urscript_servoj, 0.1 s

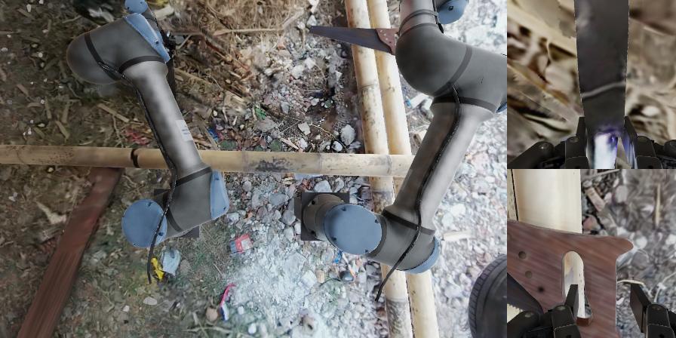R joints -109 -168 -37 -63 87 -28, 786 -680 210, 2 -8 -100, 15 -99 8, 47. L joints -66 -171 -57 -41 89 -164, 777 449 53, 3 0 -100, -12 99 0, 32. Camera 97 -22 1128, 8 2 -100, 2 -100 -2
servoj([-1.9005, -2.9358, -0.6373, -1.1001, 1.5117, -0.4931]) # right
rq_move(117) # right
servoj([-1.1465, -2.9906, -0.9923, -0.7088, 1.5591, -2.8550]) # left
rq_move(162) # left

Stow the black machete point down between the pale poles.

rq_move(118) # right
servoj([-1.1452, -2.9666, -1.0037, -0.7217, 1.5569, -2.7679]) # left
rq_move(255) # left
